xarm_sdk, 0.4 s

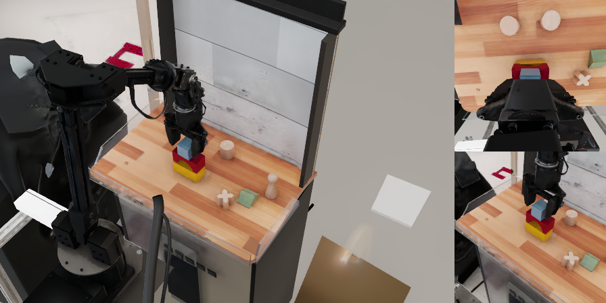R 283 15 89, -3 1 -100, -9 -100 0, 50. Camera -285 -423 843, 58 35 -74, 52 -85 0
arm.set_servo_cartesian([283.3, 15.1, 89.2, -179.7, 1.9, -5.1])
arm.set_gripper_position(752)

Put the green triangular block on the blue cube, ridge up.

arm.set_servo_cartesian([288.7, -13.0, 120.8, -179.0, 0.4, -6.5])
arm.set_gripper_position(761)
